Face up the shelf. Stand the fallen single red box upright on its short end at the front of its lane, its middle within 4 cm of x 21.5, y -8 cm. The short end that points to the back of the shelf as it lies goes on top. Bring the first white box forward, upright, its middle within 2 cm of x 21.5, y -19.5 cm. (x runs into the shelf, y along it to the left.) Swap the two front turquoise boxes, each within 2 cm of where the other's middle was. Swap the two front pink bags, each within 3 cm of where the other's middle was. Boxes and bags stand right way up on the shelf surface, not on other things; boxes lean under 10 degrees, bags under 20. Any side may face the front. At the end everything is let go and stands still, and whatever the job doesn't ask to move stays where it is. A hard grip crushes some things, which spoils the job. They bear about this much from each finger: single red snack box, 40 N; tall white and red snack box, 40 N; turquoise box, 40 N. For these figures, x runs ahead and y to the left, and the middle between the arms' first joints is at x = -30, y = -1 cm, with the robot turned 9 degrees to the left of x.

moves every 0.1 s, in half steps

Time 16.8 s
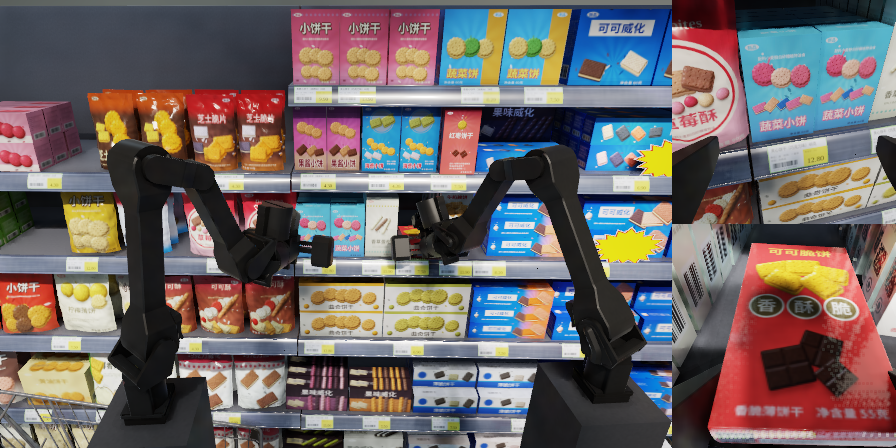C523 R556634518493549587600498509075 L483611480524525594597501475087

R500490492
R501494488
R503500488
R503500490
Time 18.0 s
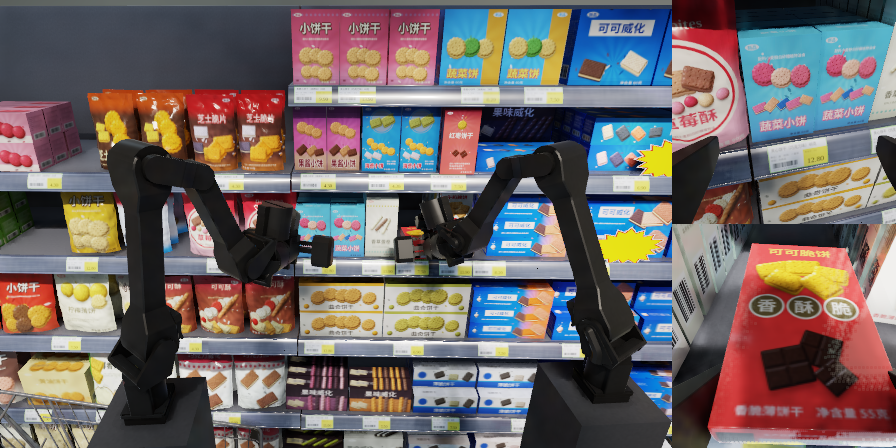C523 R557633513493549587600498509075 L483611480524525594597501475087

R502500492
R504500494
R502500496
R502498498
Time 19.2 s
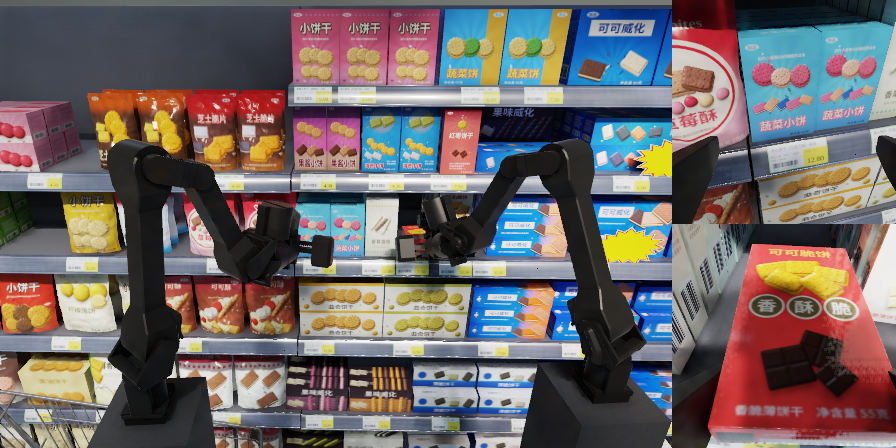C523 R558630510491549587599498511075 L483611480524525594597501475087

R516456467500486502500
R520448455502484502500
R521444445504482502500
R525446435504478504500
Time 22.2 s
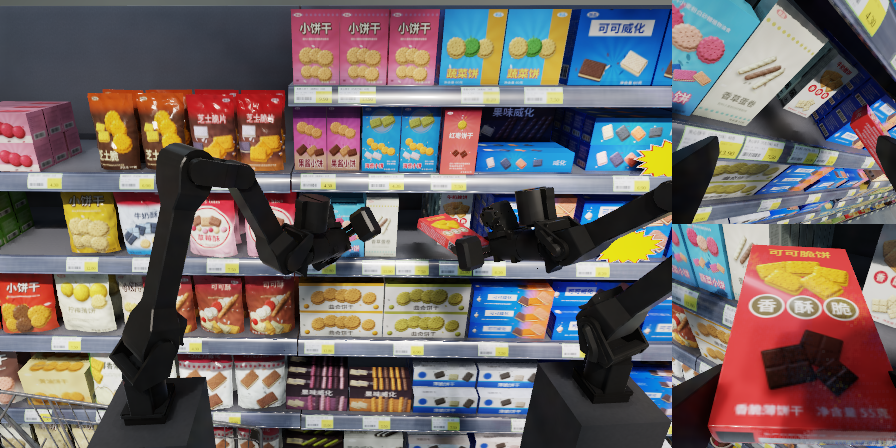C523 R570609471453538580586501550075 L518607481562518576565434463087

L591494483468528454500
L585496480466528458500
L579494476466528462500
L573498474466526468500
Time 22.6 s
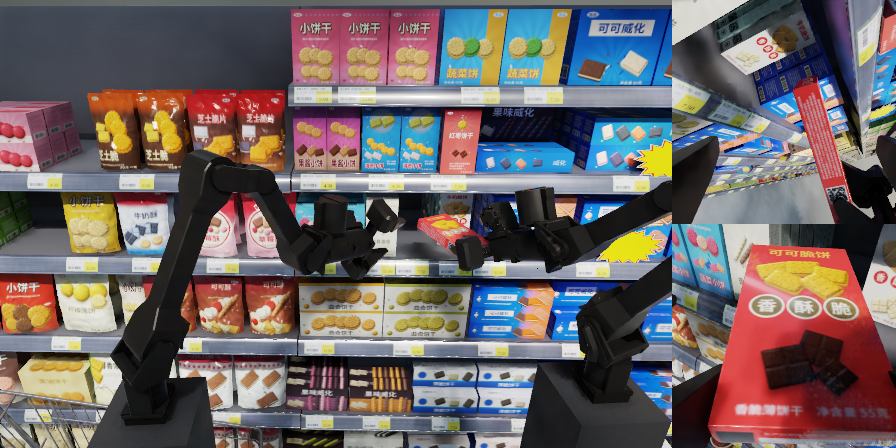C523 R570609471453538580586501550075 L537606477581513558532408475087

L563496477468522472500
L553498477473520477500
L543500480477518483500
L531498484485512487500
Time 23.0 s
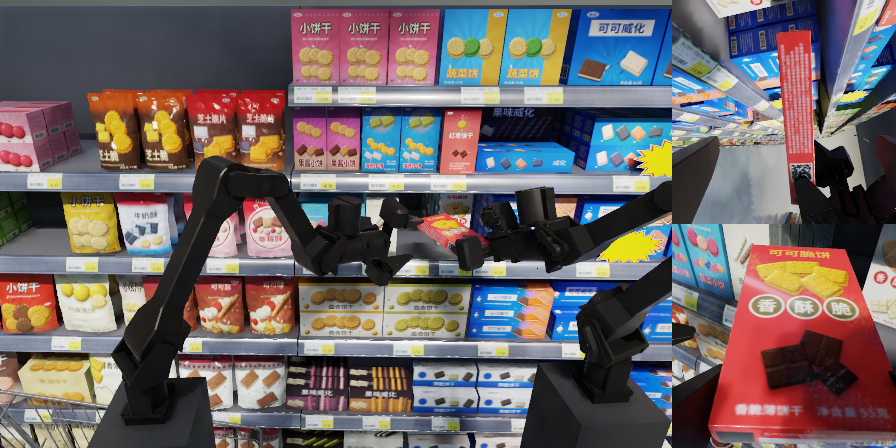C523 R570609471453538580586501550075 L547605473589509546516402490087

L518500491490508493500
L508502496496504498500
hold
hold
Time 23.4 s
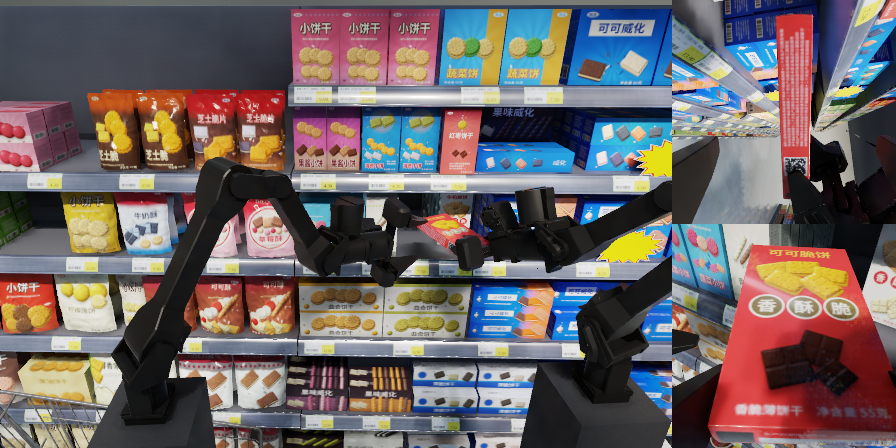C523 R570609471453538580586501550075 L548605472590509543513401492087

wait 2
L508502506
L535500516
L562498529498500498500
L576498532
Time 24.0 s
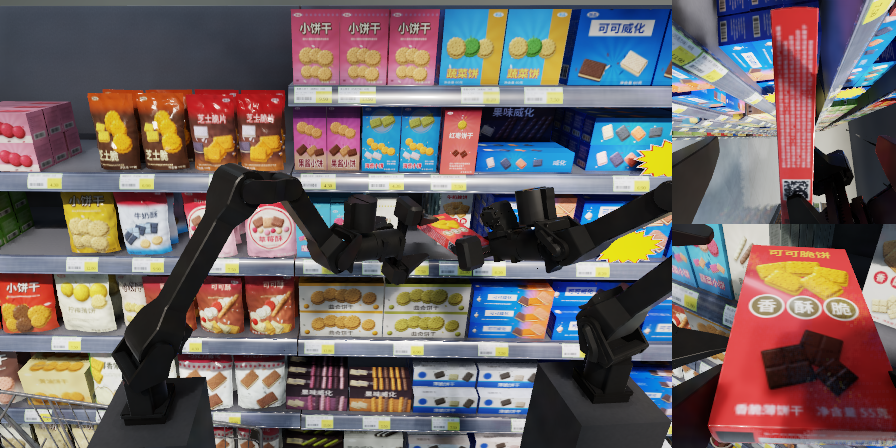C523 R570609471453538580586501550075 L557606476590508543513401492087

L570500528
L547500518498498500500
L520502507
L504502502
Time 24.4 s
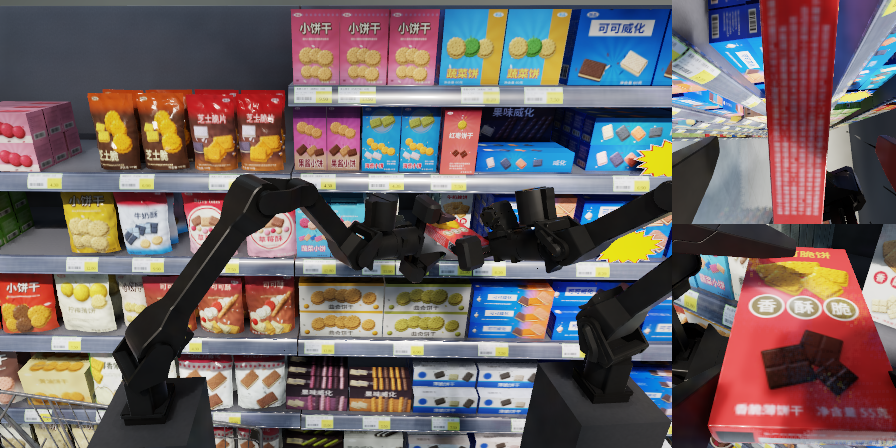C523 R570609471453538580586501550075 L565606479590509543513401494087

hold
hold
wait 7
L500500500500502500495
L500500498500502500495
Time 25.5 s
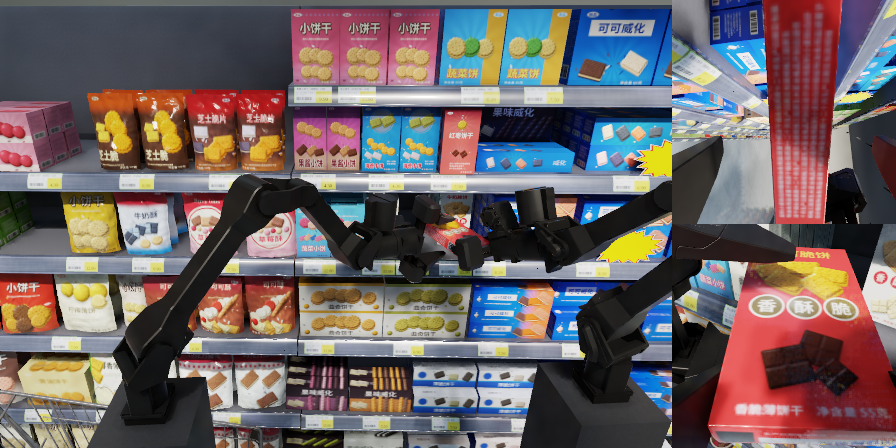C523 R570609471453538580586501550075 L565606479590509543513401494081

L500498500500500498492
L500502500498500500492
L500502500500500500492
L500500500500500500492
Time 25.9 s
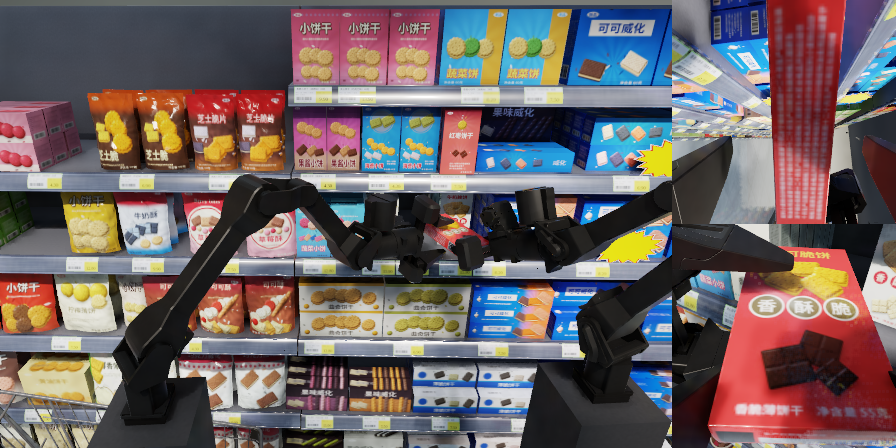C523 R570609471453538580586501550075 L565607479590509543513401494065

L500498500500500500492
L500500500500500500492
L500500500500500500492
L500498500500500500492
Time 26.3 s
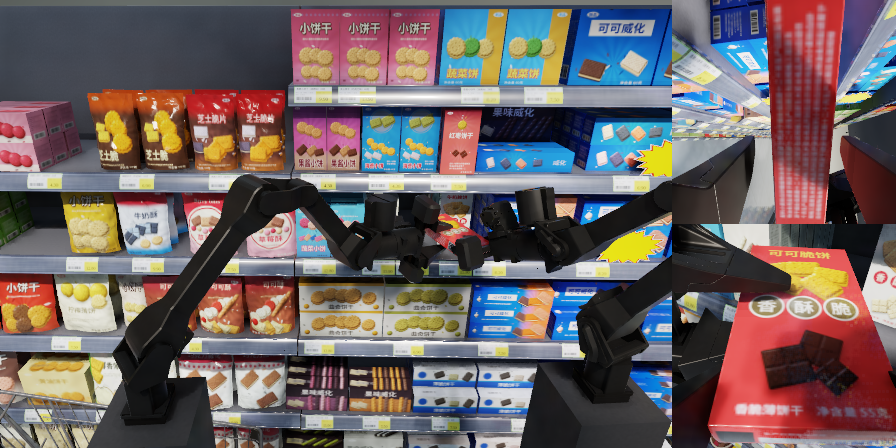C523 R570609471453538580586501550075 L565607479590509543513401494049

L500500500500500500492
L500500500500500500492
L500502500500500500492
L500498502500500500492
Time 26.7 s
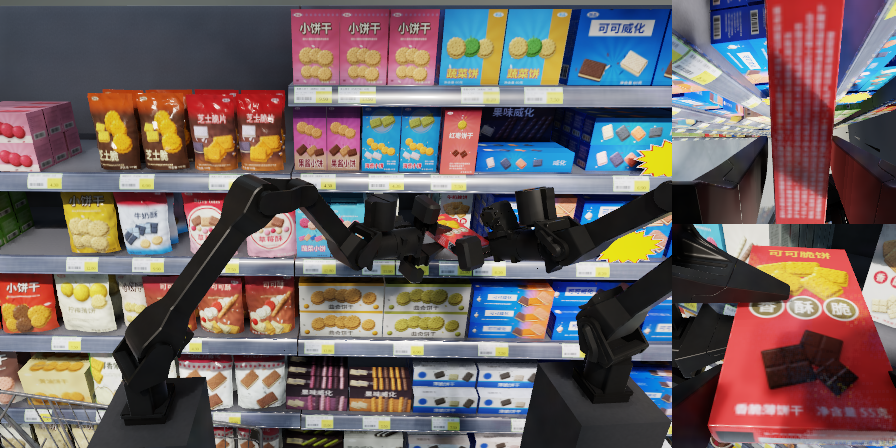C523 R570609471453538580586501550075 L565607479590509543513401494030

L500498500500500500492
L500500500500500500492
L500500498500500500492
L500500500500500500492
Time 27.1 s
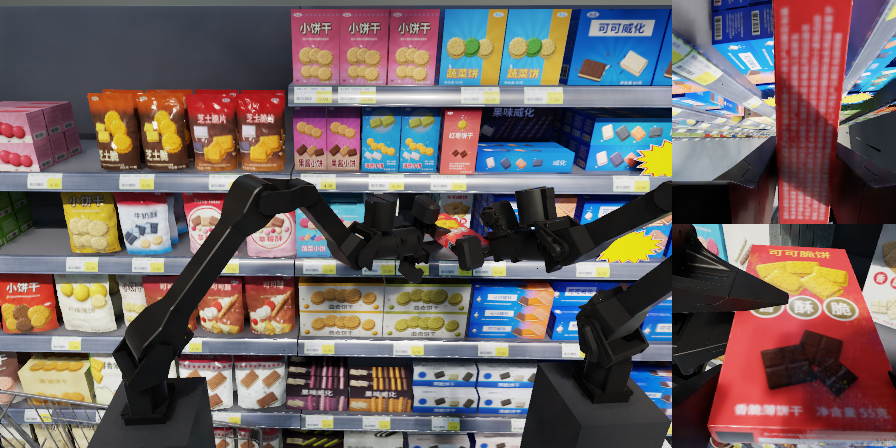C523 R570609471453538580586501550075 L564607479590509543513401494021

L500500502500500500495
L500500498500500500492
L500496500502500500492
L500500500500500500495
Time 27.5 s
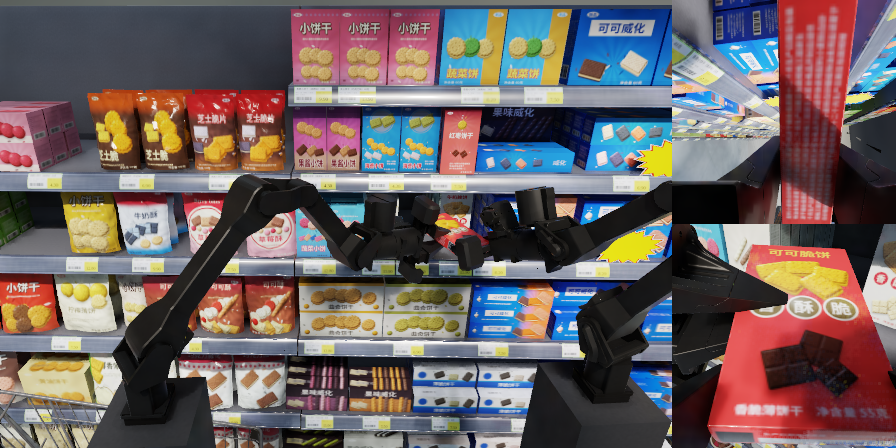C523 R570609471453538580586501550075 L564607479590510544513401494019

L500498500500500500506
hold
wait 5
R500500500500500500514
R500500502500500500511
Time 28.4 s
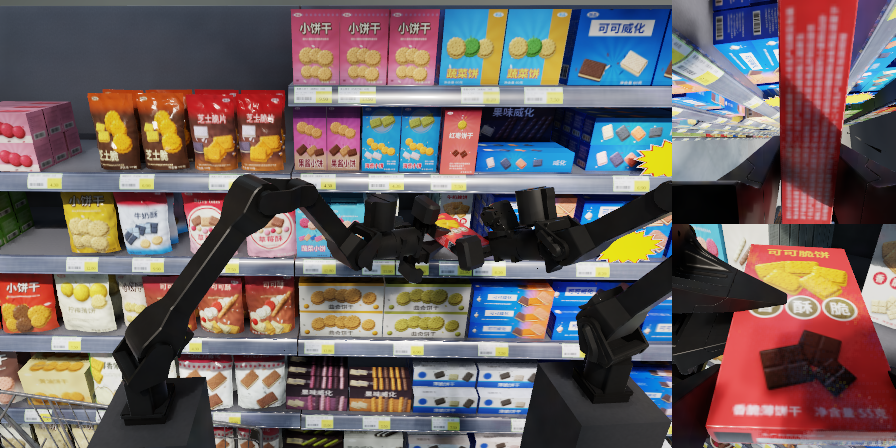C523 R570609471453538580586501550083 L565607479590510543513401494019

R500500500500500500507
hold
hold
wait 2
R506496496
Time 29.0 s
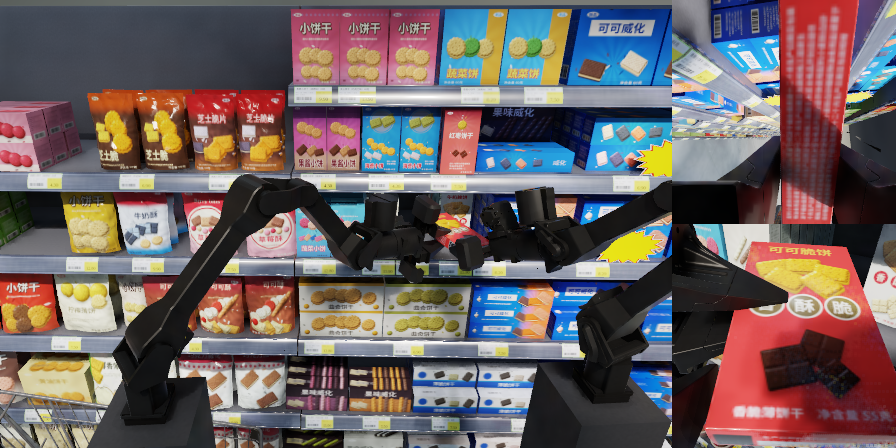C523 R570609471453538580586501550085 L565607479590509543513401494019

R511494489
R513492489
R511494489
R510494491
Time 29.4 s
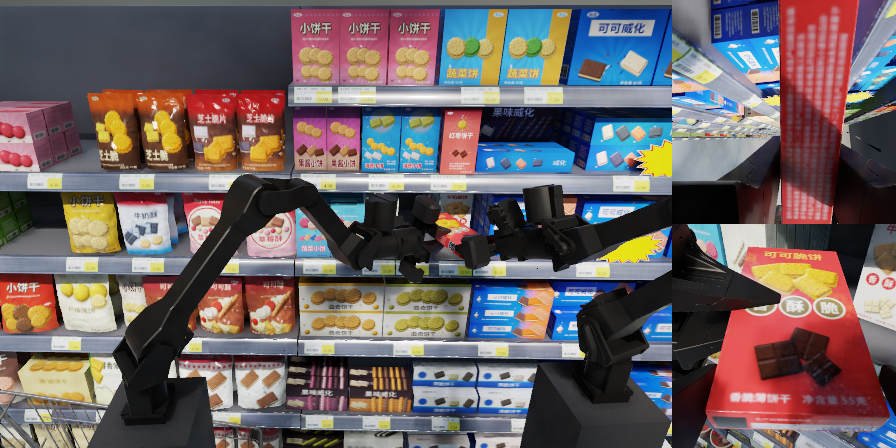C523 R572608469453538580587501550085 L565607479590509543513401494019

R510494491
R510494493
R508496494
R508496494
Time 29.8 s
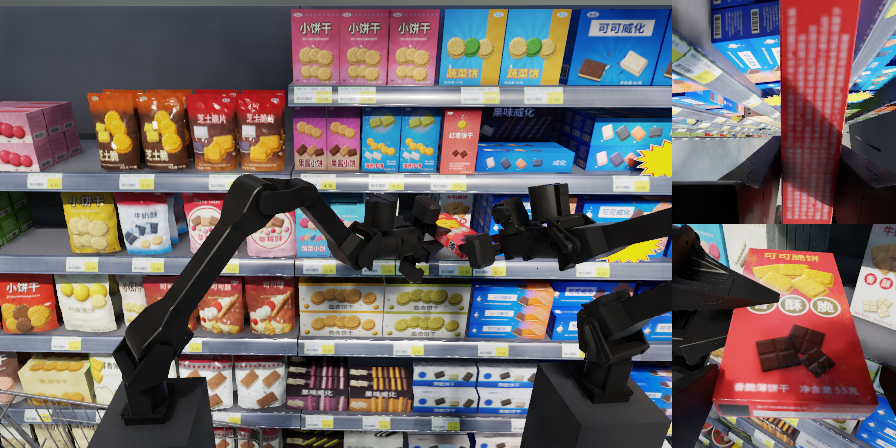C523 R574606467453538580586502551085 L565607479590509543513401494019

R508496494
R508496494
R506496496
R506496496
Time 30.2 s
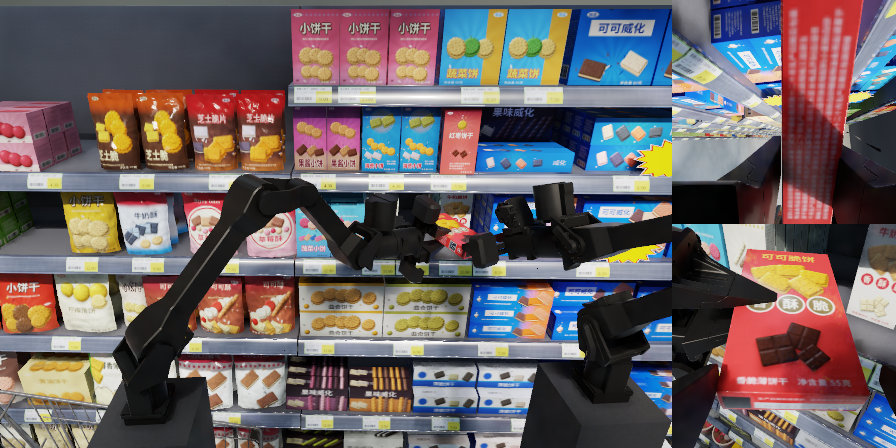C523 R575605466453538580586502551085 L565607479590509543513401494019

R508498496
R508496496
R506496496
R506496494
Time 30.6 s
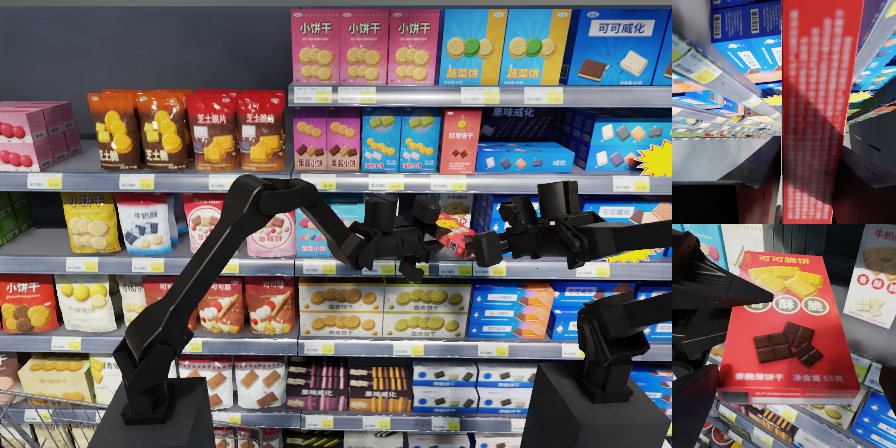C523 R576605465453538580586502550085 L565607479590509543513401494019

R506496494
R506498496
R504498500
hold
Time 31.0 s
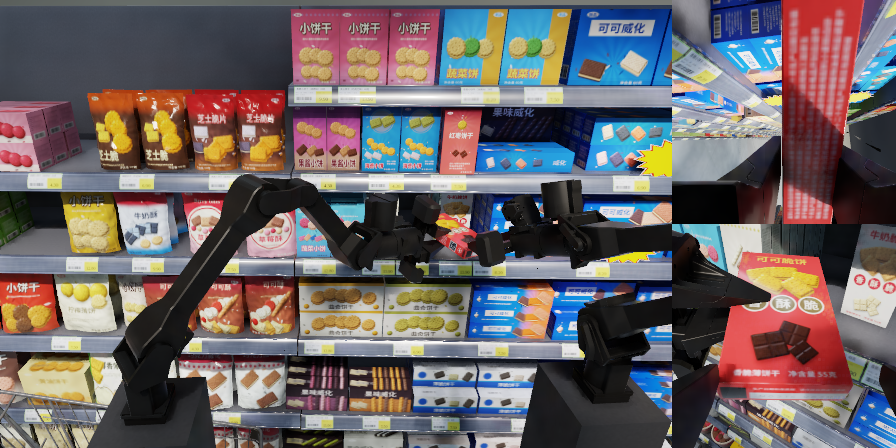C523 R577604465453538580587502550085 L565607479590509543513401494019

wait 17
L498500502502500500500
L496502502506498504500
L492504504515494509500
L486506507523490513500
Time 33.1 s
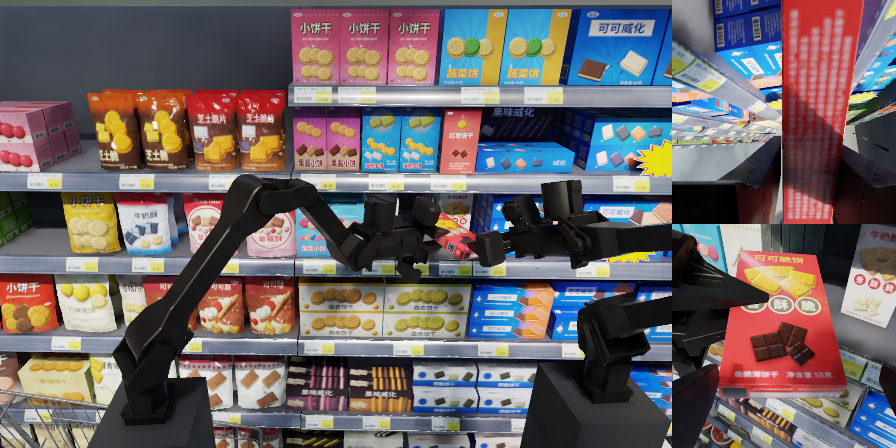C523 R577604465453538580586501550085 L564607479589510545516402490019

L481506511527488517500
L475506513533486522500
L473506513537484526500
L469508516540482530500
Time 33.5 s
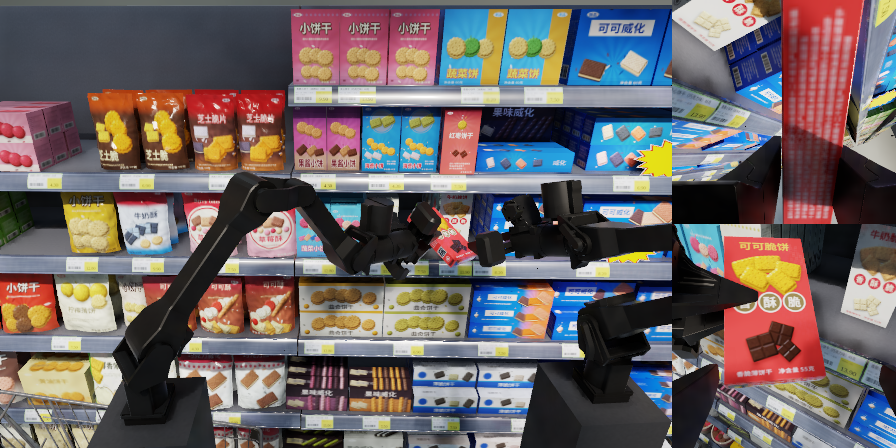C523 R577604465453538580586501550085 L559609482583511555532410471019

L465512512540482534500
L463510512540480536500
L459510514542480540500
L457508512540480542500
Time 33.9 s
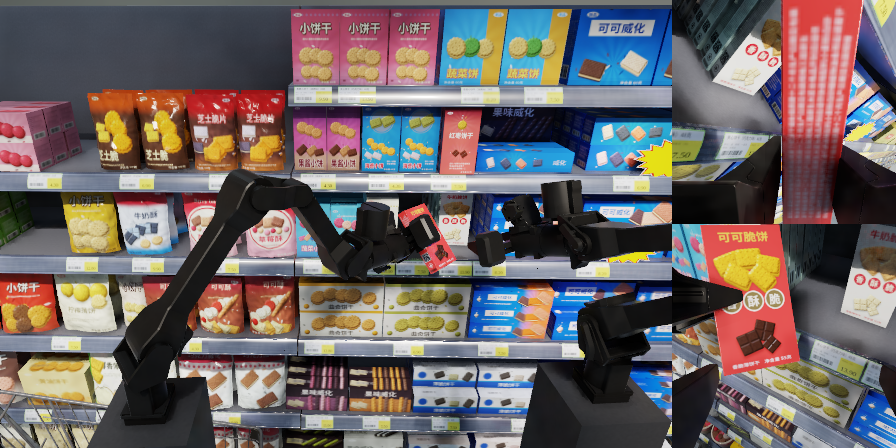C523 R577604465453538580586501550085 L551612484571514569559436451019

L454510510536482544500
L456508508534482542500
L458506506532484542500
L460506506528484541500
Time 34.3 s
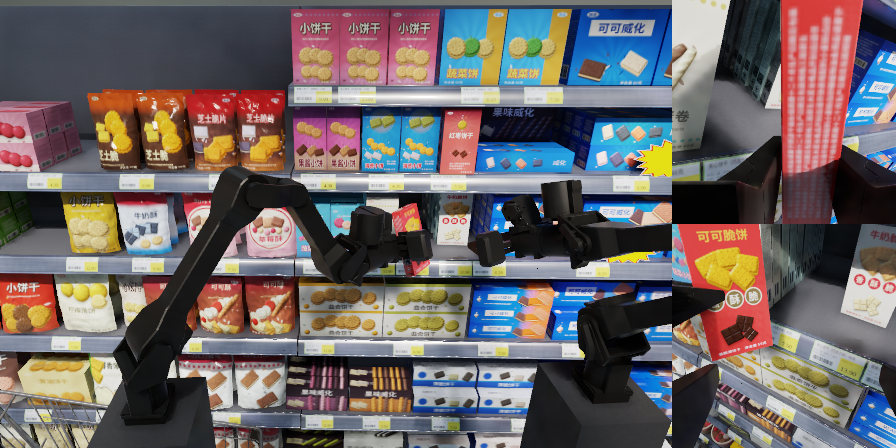C523 R577604465453538580586501550085 L543614486559516579579470447019

L464506506524486537500
L468506502522488531500
L472502501517490525500
L480504499511494519500
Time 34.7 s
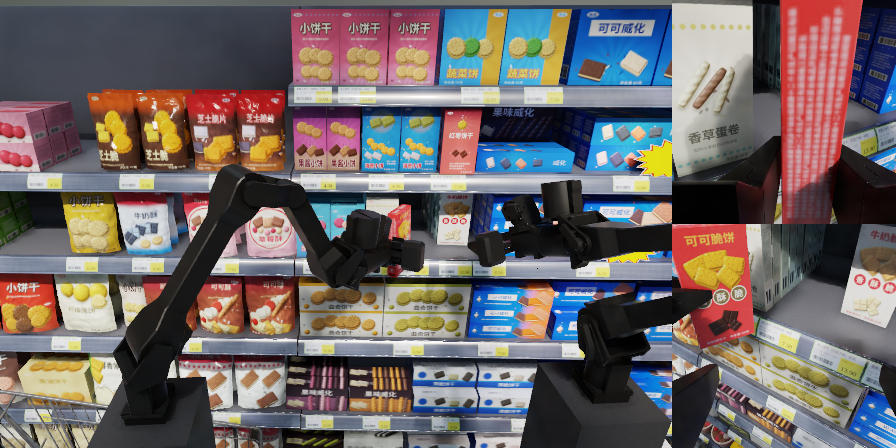C523 R577604465453538580586502550085 L537615487551515585586494450019

L490500501507496512500
L496500500502498506500
hold
hold
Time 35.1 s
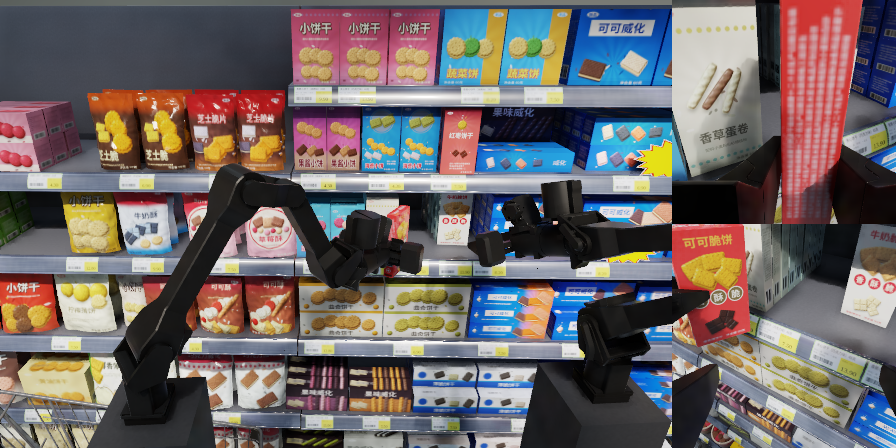C523 R577604465453538580586502550085 L536615487549516586587498451019

hold
L498498502
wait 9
R500498502
R499494512502502500500
R499488526504506500500
R500486538504508500500
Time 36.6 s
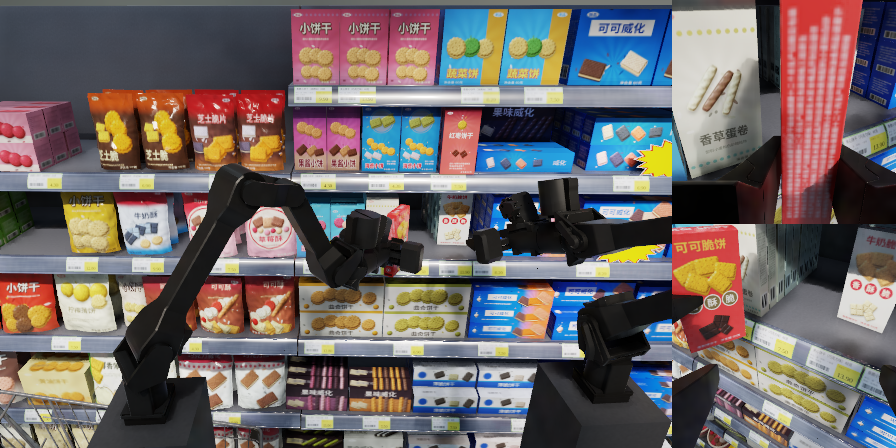C523 R577603468455537581587500549085 L536615487549516586587498451019

R501484550506512500500
R499482564506514500500
R498484572508516502500
R498490580508518502500
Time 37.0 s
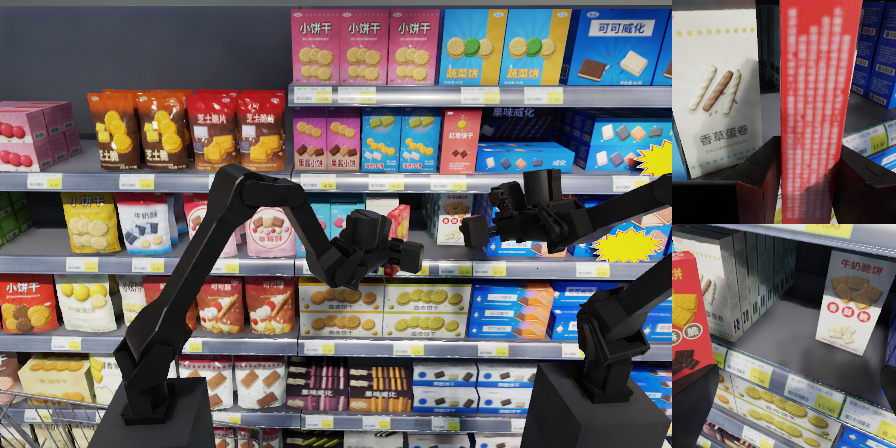C523 R577601481463533587592498540085 L536615487549516586587498451019

R494496584510518501500
R497504588510518501500
R497512588510520503500
R497524588510520503500
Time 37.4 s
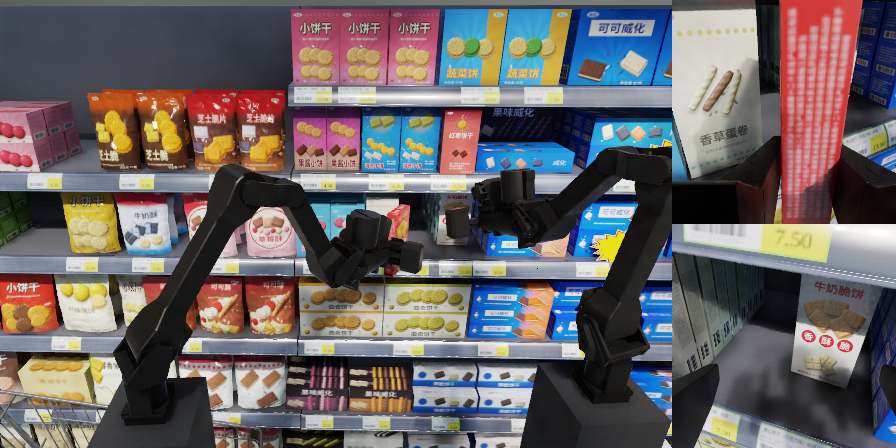C523 R576603498474527593596496528085 L536615487549516586587498451019

R496532582510520503500
R498540576510518503500
R500548568508518504500
R501550558508518504500
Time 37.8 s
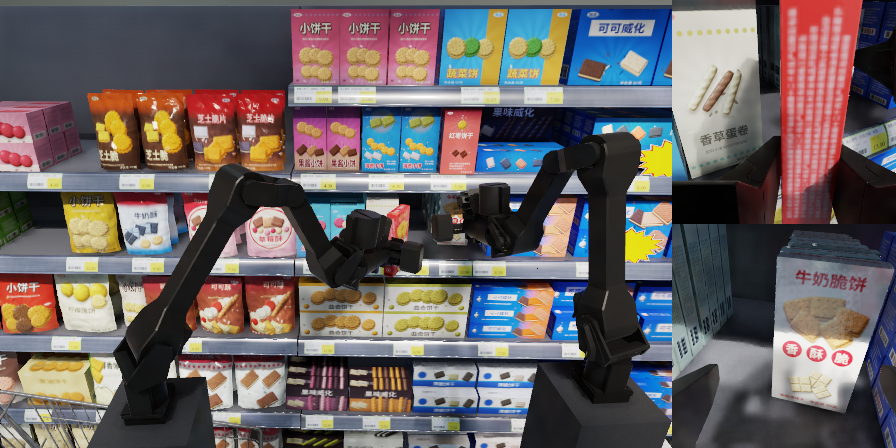C523 R576611511484522596599496517085 L536615487549516586587498451019

R503550548508516504500
R504552538508514504500
R504546530506512504500
R505540520504510504500
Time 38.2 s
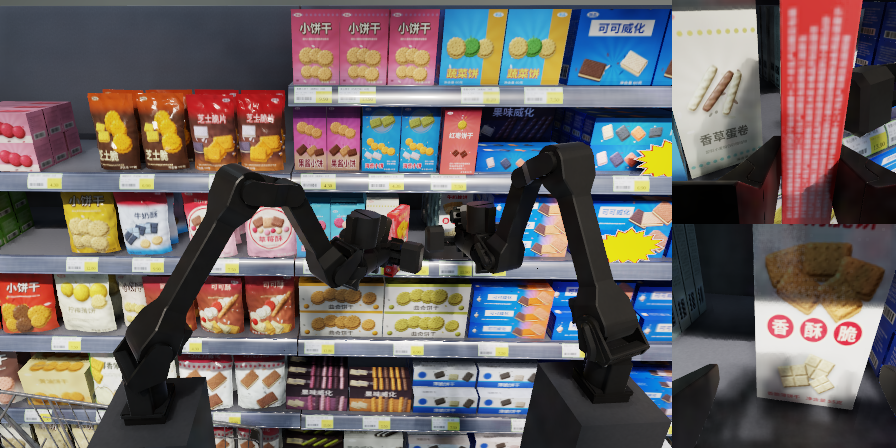C523 R577622519495516598600498506085 L536615487549516586587498451019

R503528514504508504500
R504518508502506502500
R502506504
hold
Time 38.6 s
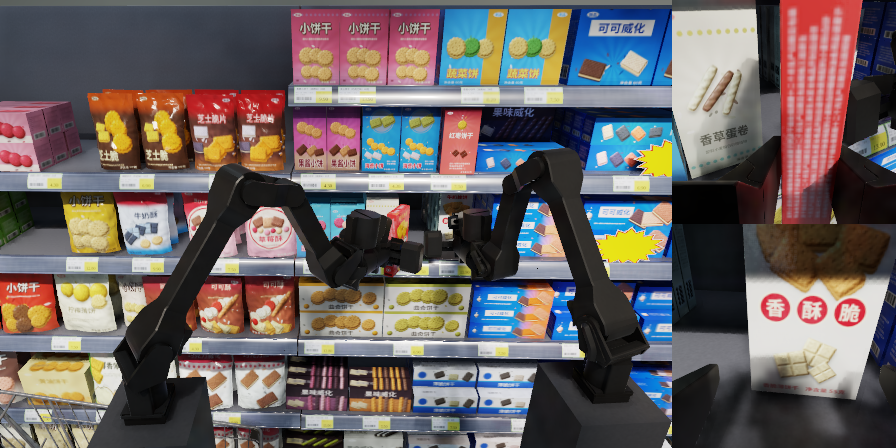C523 R577626520498515599600498503085 L536615487549516586587498451019

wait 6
R503498510
R507498516
R511500517
R509498516
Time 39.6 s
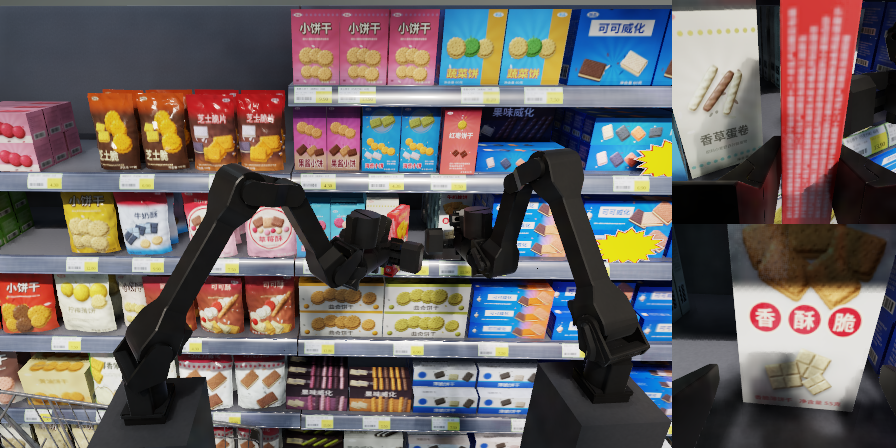C523 R579625523498515599600499502085 L536615487549516586587498451018

R507500516
R505500512
R503502512
R503500512
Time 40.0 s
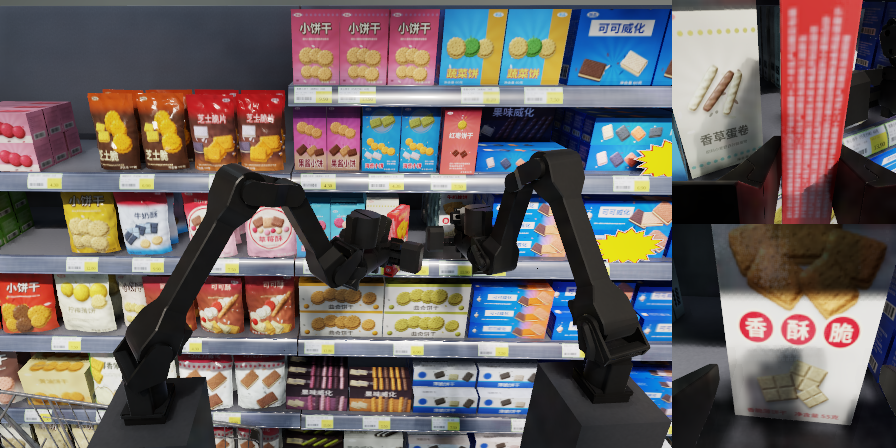C523 R579625526498515599600499502085 L536615487549516586587498451018

R503502510
R501502510
R501502510
R502500506
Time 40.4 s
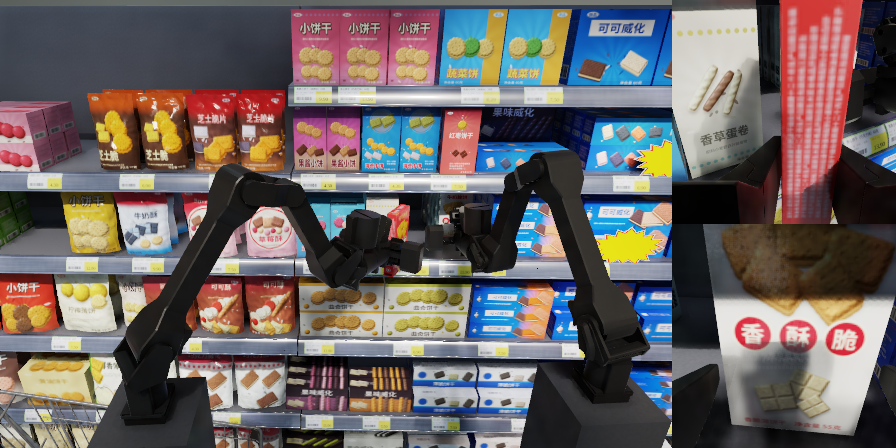C523 R580625528498515599600499502085 L536615487549516586587498451018

R502502504
hold
R498502502
R492502500
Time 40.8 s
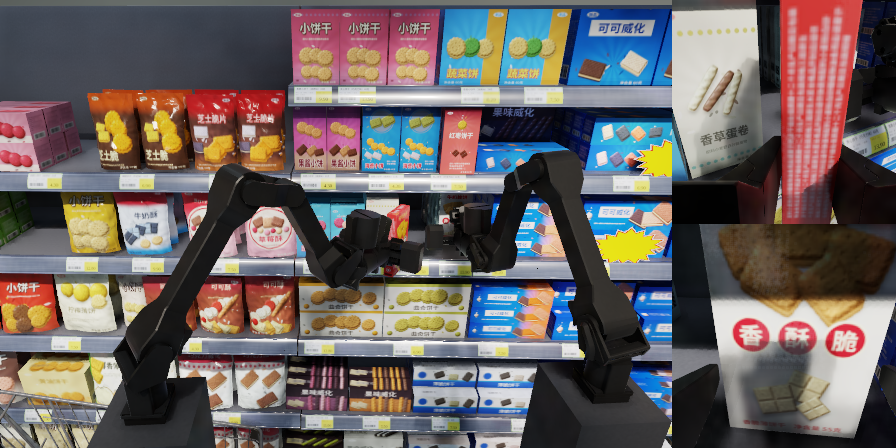C523 R579625528498515599600499502085 L536615487549516586587498451018

R492500502
R496502504
R500504506500506500500
R500502508500510500500
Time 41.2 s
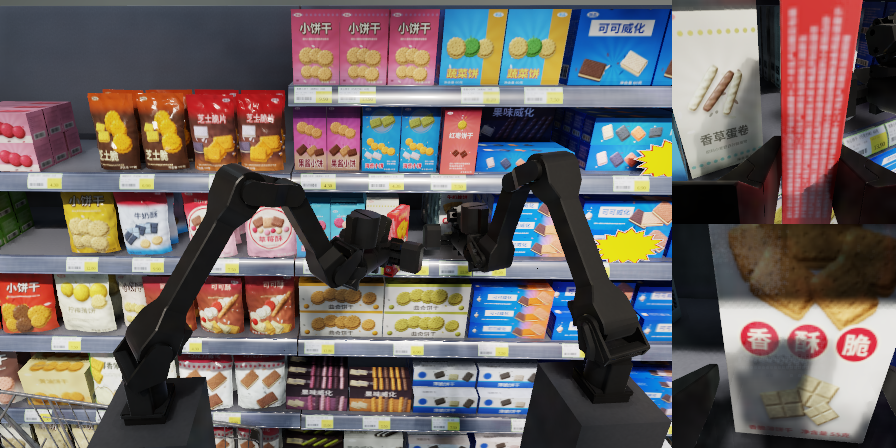C523 R579625529500515599600499500085 L536615487549516586587498451018

R500502508500510500500
R502500508500508500500
R502502508
R500502504
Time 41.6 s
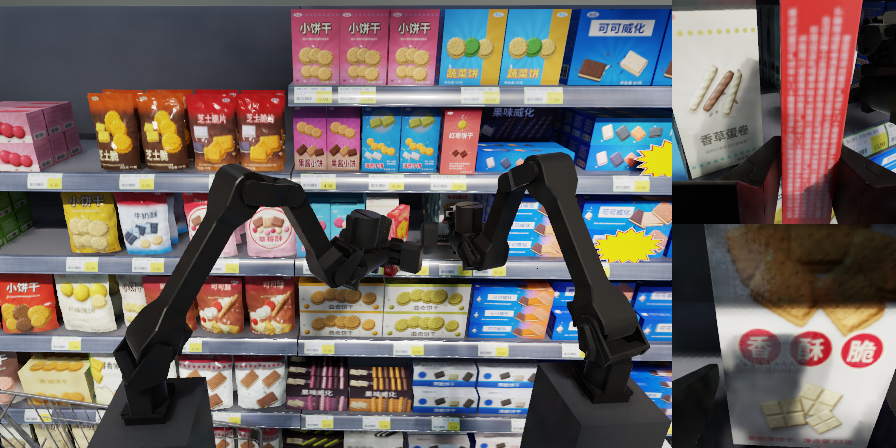C523 R578625531504514599600499496085 L536615487549516586587498451018

hold
hold
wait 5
R500500500500502500495
R498500500500502500495
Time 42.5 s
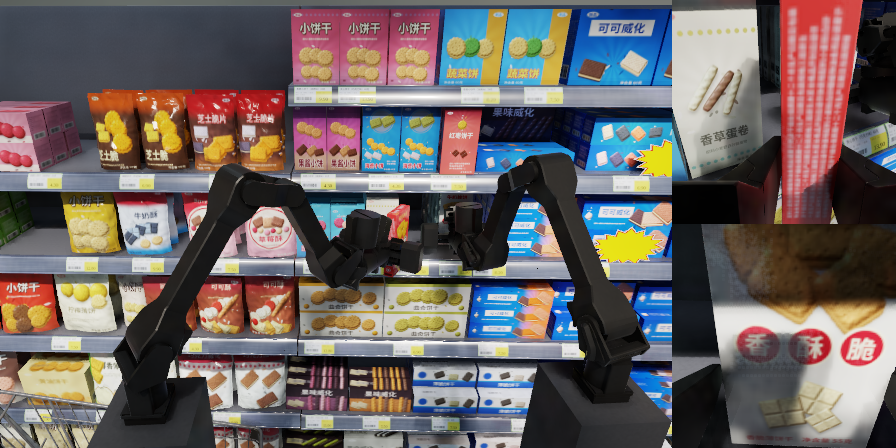C523 R579625531505515599600499495081 L536615487549516586587498451018

R498498500500500500492
R500500500500500500493
R502500500500500498494
hold
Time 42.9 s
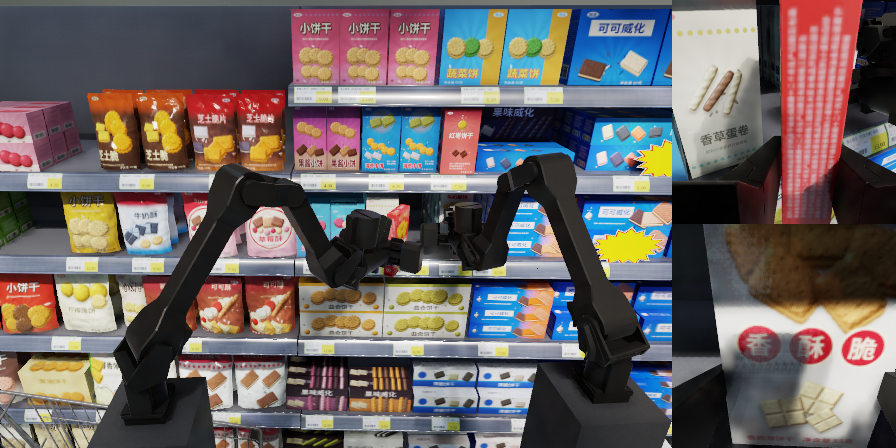C523 R579625531505515599600498495074 L536615487549516586587498451018

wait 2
R498496496
R500492494
R500492496
R500494500
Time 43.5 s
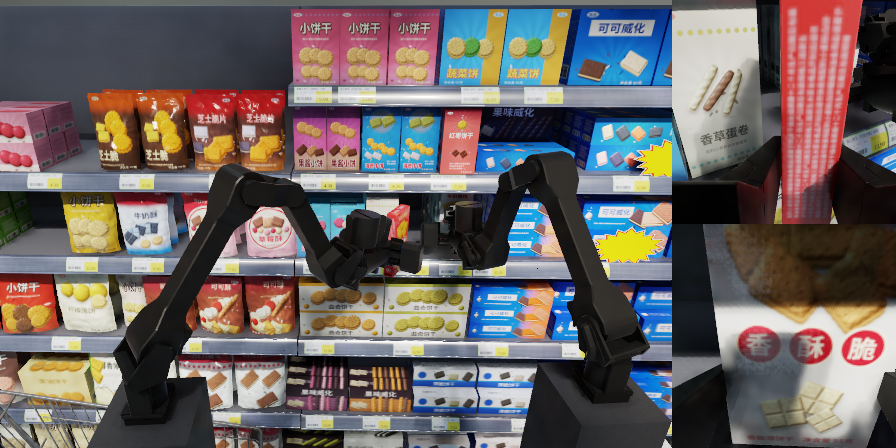C523 R578625530505515599600498495074 L536615487549516586587498451018

hold
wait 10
R503502480
R505506436
R513508401500498500500
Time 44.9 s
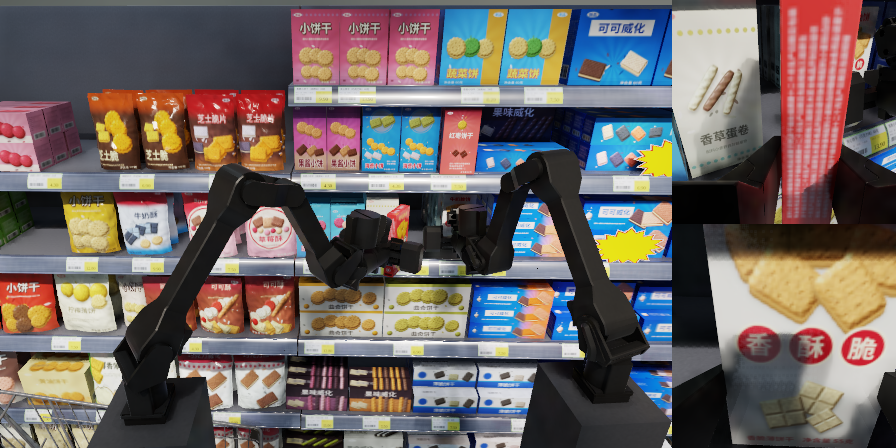C523 R579625522505515599600498496074 L536615487549516586587498451018

R513506411
R510500457
R501498490
hold
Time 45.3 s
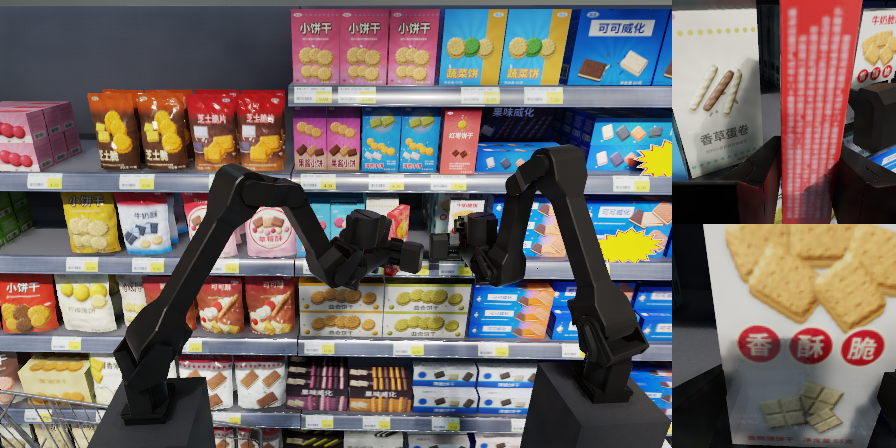C523 R581625514504515599600498497074 L536615487549516586587498451018

hold
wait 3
R500502500500500500512
R500504500500500500512
R500502500500500500506
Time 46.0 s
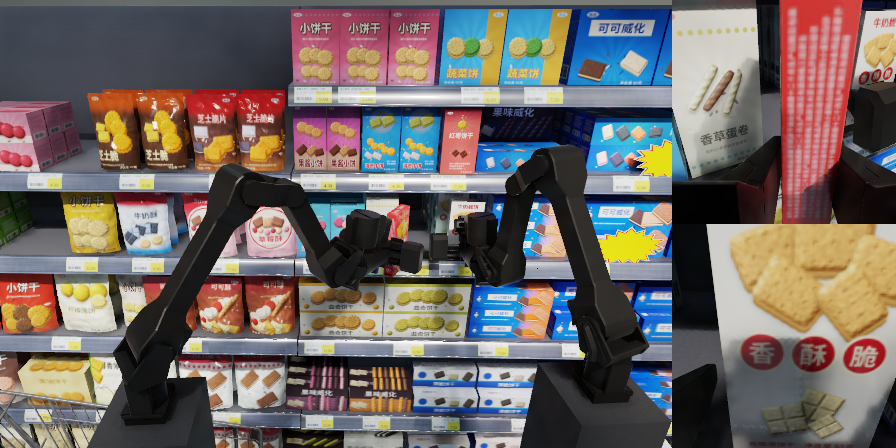C523 R581624514504514599600498496087 L536615487549516586587498451018

R500504500
hold
hold
R502504500
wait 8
R499502486
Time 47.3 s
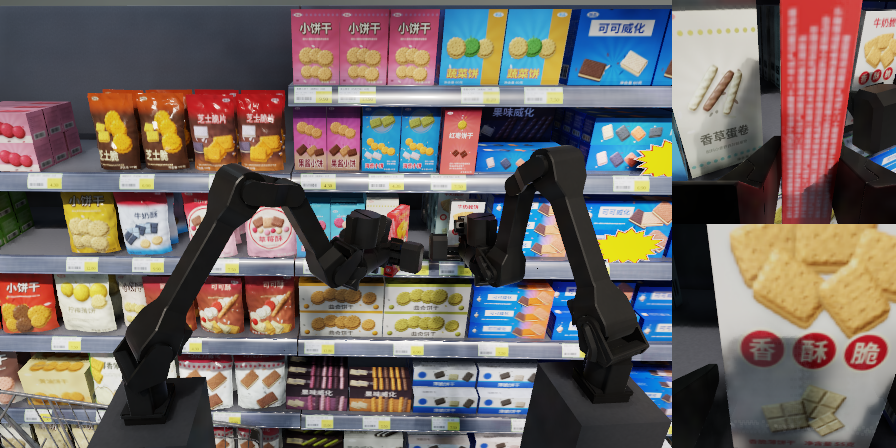C523 R581625514504514599600498496086 L536615487549516586587498451018

R500500462500496500500
R498498456
R499498476
R500498494
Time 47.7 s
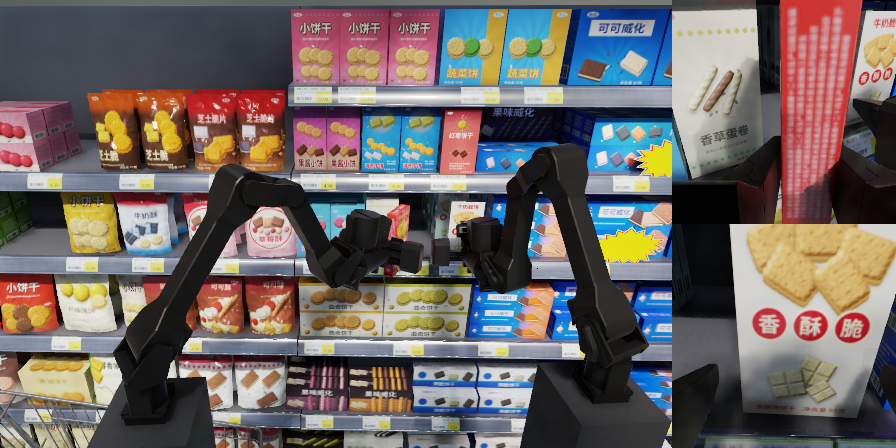C523 R580625508502515599600498498086 L536615487549516586587498451018

hold
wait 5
R500498500500496500500
R504490498498494498500
R506480494496490496500
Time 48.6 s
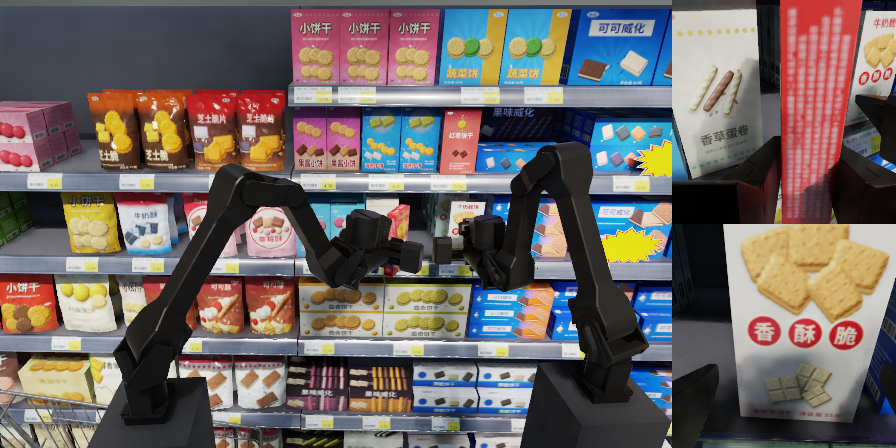C523 R581624508501515599600498500086 L536615487549516586587498451018

R509472487492484494500
R511466479490478495500
R514464469488476495500
R514466457488474493500
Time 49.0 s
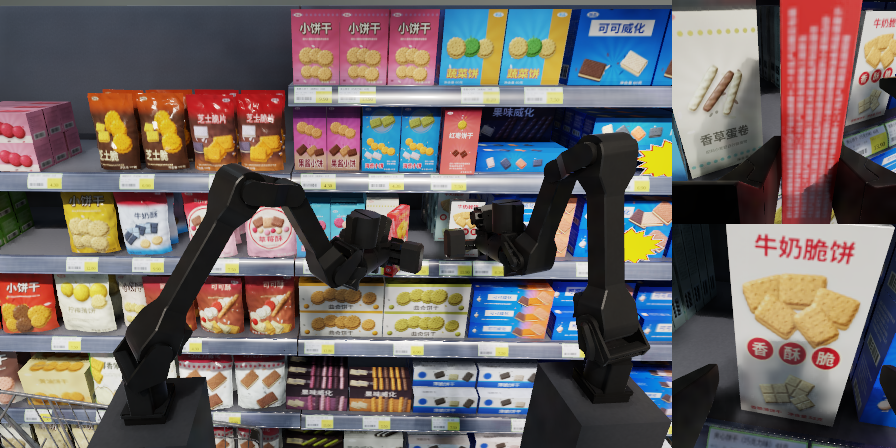C523 R583617504488522597599496513086 L536615487549516586587498451018

R513470447488472495500
R513476437488470497500
R510482429488470499500
R506486426490472501500
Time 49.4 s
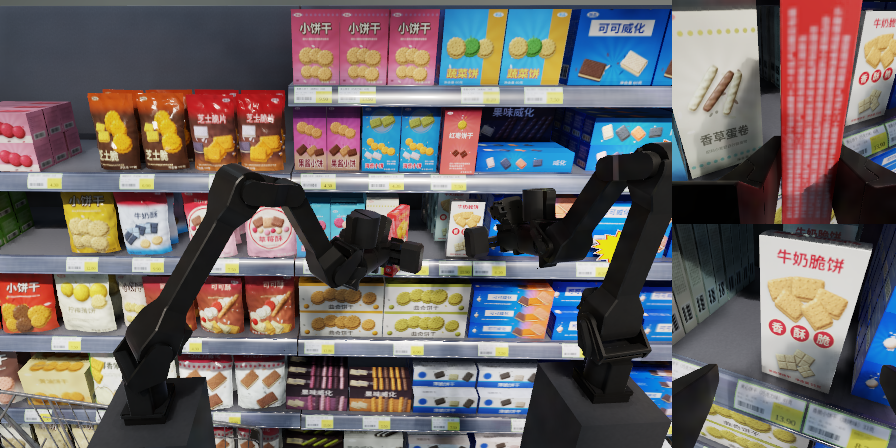C523 R585611490468531590594498534086 L536615487549516586587498451018

R502492426492474500500
R500496432494478502500
R499500442494482502500
R498502456496486502500
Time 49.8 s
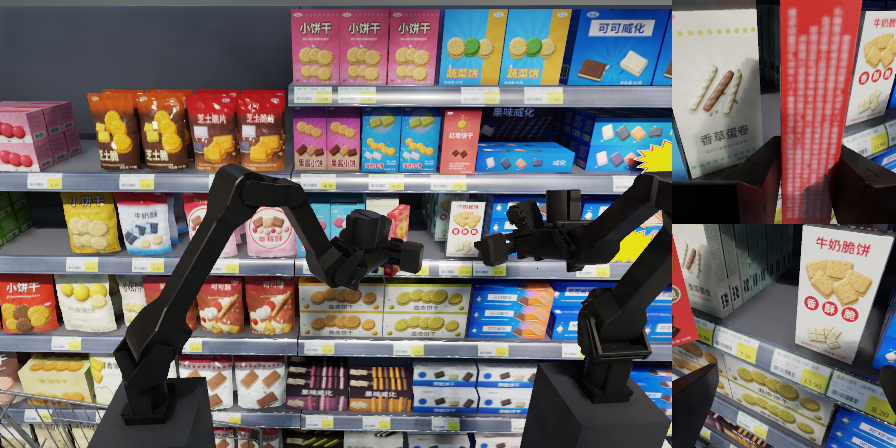C523 R585610477455534583588502547086 L536615487549516586587498451018

R499502474498492502500
R497500490
hold
hold
